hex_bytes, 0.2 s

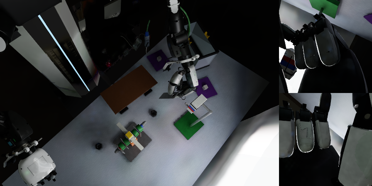R -364 728 -29, 8 99 7, -62 -1 78, 45, tips 39 102 69, 40 33 75, 23 74 8, 39 72 -5, 53 72 -17. L 140 715 268, -53 -1 -85, 74 48 -47, 1, tips 32 -86 67, 31 -57 69, 19 -74 9, 32 -73 -5, 47 -73 -20. Camera 857, 0 93 36, 100 0 0

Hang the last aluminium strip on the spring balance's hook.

8008008008008008007888008008008008008008008008008008008008008008007C882E7FC8B27BE996FFF800800800800800800800800800800800800800800800
